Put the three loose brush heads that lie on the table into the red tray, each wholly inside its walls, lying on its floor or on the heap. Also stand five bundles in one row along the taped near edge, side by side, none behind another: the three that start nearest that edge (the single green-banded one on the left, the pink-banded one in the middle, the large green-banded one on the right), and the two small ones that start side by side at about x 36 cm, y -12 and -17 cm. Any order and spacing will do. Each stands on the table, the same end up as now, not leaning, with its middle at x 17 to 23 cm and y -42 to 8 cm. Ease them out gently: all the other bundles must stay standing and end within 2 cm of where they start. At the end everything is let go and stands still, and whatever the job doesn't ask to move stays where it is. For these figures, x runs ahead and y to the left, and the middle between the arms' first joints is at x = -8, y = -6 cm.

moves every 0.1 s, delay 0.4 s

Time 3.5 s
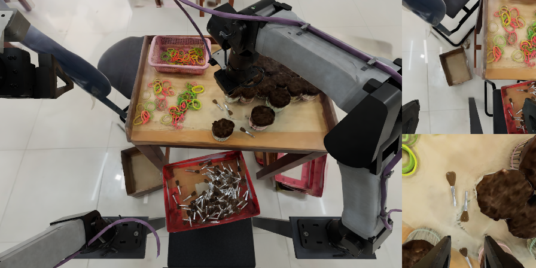C568 R520621334499599516584492554028 L424572305504588547600498496090

R496527496497496499500
R495523497498497500500
R496521496498497500500
R497520495497498499500
R497518496498498499500
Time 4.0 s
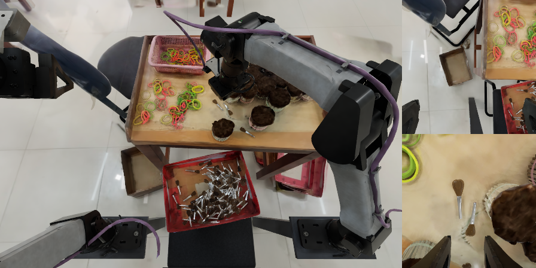C568 R518628334499599515581492558028 L424572305504588547600498496090

R497518496498498499500
R498520495497498499500
R498517494497498499500
R499515494497498499500
R499513493496498498500
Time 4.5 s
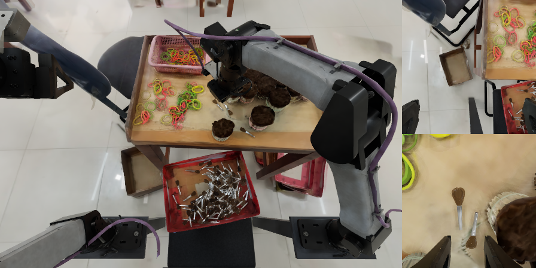C568 R517632335498599516581492558028 L424572305504588547600498496090

R499511493496498498500
R499510493496498498500
R499509493496498499500
R499507493497498499500
R499507493497498499500
